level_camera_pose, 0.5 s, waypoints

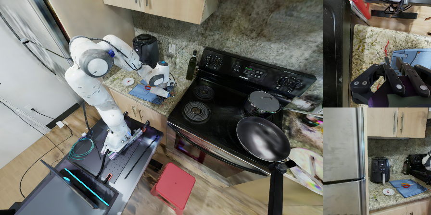R -1 810 703, -2 100 -2, -91 -1 41, 24. Camera 881, -1 80 61, 100 1 0
R500702426498600498409499541024

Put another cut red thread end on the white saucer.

R501702422500600500408500540024
